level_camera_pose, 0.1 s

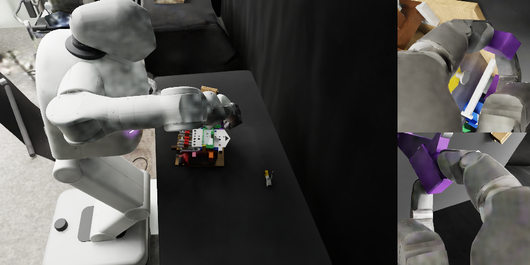R 112 895 939, -25 84 48, -96 -29 2, 15, tips -42 -83 194, -41 -106 195, -24 -78 97, -5 -82 91, 16 -87 80. L -127 1001 1016, 21 88 -43, 91 -1 42, 10, tips -41 85 192, -41 103 192, -25 77 99, -5 79 94, 14 83 85. Camera 1058, 0 73 69, 100 0 0
R528724485475584548404471502015t500500500i500500500m500500500r500500500l500500500 L468750504521588457591499542010t500500500i500500500m500500500r500500500l500500500

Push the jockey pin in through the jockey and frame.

R528724485475584548404471501000 L471750504520588457591500541000
